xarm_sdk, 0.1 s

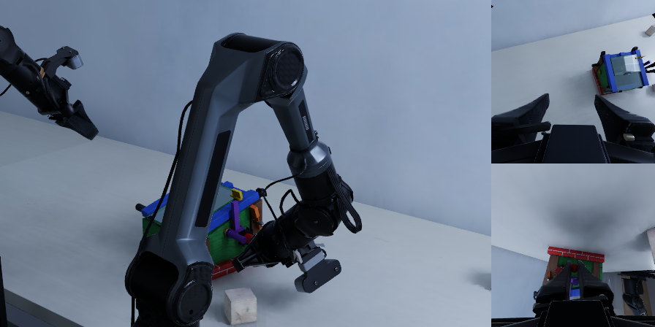R 322 -177 49, 23 73 -64, -97 16 -17, 12. L 291 210 209, 62 -25 -74, -36 -93 1, 85. Camera -577 -894 577, 73 61 -31, 64 -77 0
right.set_servo_cartesian([321.7, -176.6, 49.2, -165.4, 48.6, -88.1])
right.set_gripper_position(102)
left.set_servo_cartesian([290.7, 209.8, 209.0, 179.3, -42.1, -20.7])
left.set_gripper_position(723)

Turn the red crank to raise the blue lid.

right.set_servo_cartesian([323.8, -176.2, 71.0, -165.0, 49.4, -88.0])
right.set_gripper_position(0)
left.set_servo_cartesian([290.7, 209.8, 209.0, 179.4, -42.2, -20.7])
left.set_gripper_position(724)
